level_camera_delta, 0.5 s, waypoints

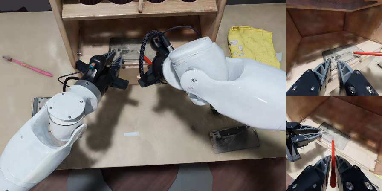R 44 614 268, -28 87 41, 83 0 56, 10. L -67 653 317, 37 44 81, 91 0 -42, 19. Camera 835, 1 96 30, 100 -2 0

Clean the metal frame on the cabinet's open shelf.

R496502500498499499490 L499499500499500500499
